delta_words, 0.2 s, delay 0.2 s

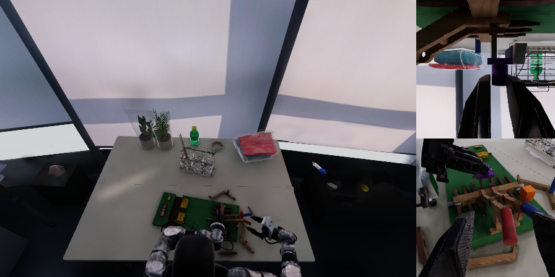R 227 949 351, -83 25 50, 52 1 86, 50. L 84 975 401, 16 49 86, -98 0 18, 14. Camera 1073, 2 73 69, 100 -3 0

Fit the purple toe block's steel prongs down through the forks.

R right 0 open 1 L left 1 down 13 tipaway 0 close 14
